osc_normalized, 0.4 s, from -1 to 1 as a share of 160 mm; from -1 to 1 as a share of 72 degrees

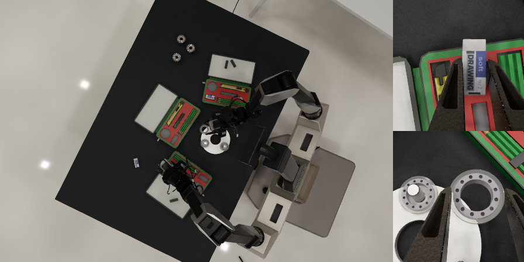R 372 -22 74, 60 57 -56, 69 -73 1, 43. L 451 198 61, 57 -20 -80, -33 -94 0, 17. Camera 377 77 1464, 2 -5 -100, -90 -43 0

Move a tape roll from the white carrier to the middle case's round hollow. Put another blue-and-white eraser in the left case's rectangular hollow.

[0.632, 0.387, -0.006, 0.004, 0.002, -0.038, 1.00, -0.708, -0.018, 0.000, 0.006, 0.000, 0.084, 1.00]
